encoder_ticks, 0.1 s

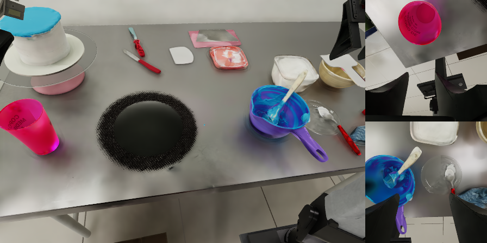R joints -34 100 105 -66 -17 -27, 344 -502 235, 55 -1 -84, -4 -100 -1, 75. L joints -16 94 102 -86 -3 11, 283 248 234, 22 -1 -98, -43 -90 -9, 40. Camera -15 -19 502, 59 -16 -79, -17 -98 8
1659,3184,3241,1293,1852,1736,75,1870,3115,3212,1069,2015,2172,40

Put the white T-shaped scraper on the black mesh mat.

1628,3238,3293,1318,1813,1700,74,1835,3151,3206,1076,1999,2193,39
